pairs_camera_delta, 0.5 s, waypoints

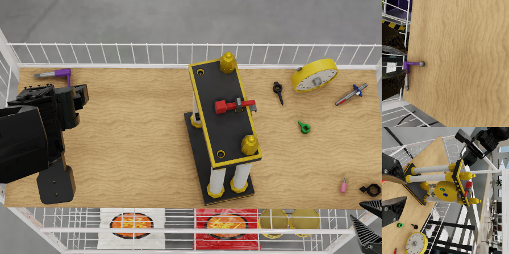R 242 124 850, -71 -45 54, 65 -71 26, 20. L -216 -57 1038, -4 -24 97, -99 12 -1, 23. Camera 1025, 0 -35 -94

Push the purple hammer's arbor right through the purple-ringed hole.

R: position x=+0 y=+0 z=+0 grip=-1 | L: position x=-3 y=-5 z=+12 rotation rx=-0.3 ry=+1.0 rz=-0.7 grip=+1
